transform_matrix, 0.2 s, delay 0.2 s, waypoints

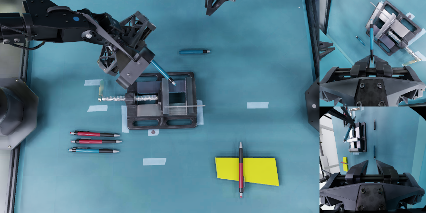R 240 -105 148, -44 34 -83, 88 -1 -47, 27. L 126 62 126, 9 -45 -89, -60 68 -41, 8. Camera -156 1 782, 22 3 -98, -1 -100 -4
right matrix: 0.165 0.882 -0.442 0.240 0.942 -0.008 0.336 -0.105 0.293 -0.472 -0.831 0.148; gripper: 0.027
left matrix: -0.792 -0.604 0.087 0.126 -0.572 0.684 -0.453 0.062 0.214 -0.408 -0.887 0.126; gripper: 0.008

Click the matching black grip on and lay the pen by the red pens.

right matrix: 0.114 0.942 -0.317 0.218 0.943 -0.003 0.332 -0.098 0.312 -0.337 -0.888 0.115
left matrix: -0.923 -0.366 -0.118 0.085 -0.296 0.872 -0.391 0.079 0.246 -0.326 -0.913 0.120; gripper: 0.000
